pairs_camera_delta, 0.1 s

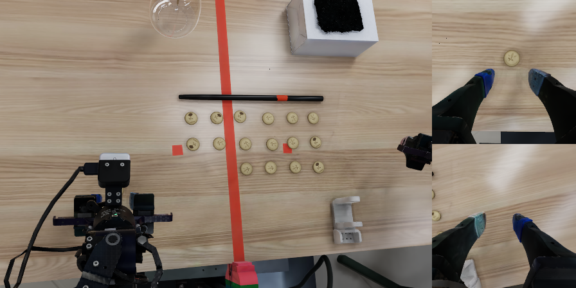R 370 2 729, -12 -28 95, 96 22 18, 33. L -166 91 646, -23 -20 95, 97 1 23, 45. Camera 701, 23 -21 -95

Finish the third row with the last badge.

R: position x=+0 y=+0 z=+0 rotation rx=+0.0 ry=-0.1 rz=+0.0 grip=-1 | L: position x=+2 y=-1 z=+1 rotation rx=+0.4 ry=+0.4 rz=+0.3 grip=+1
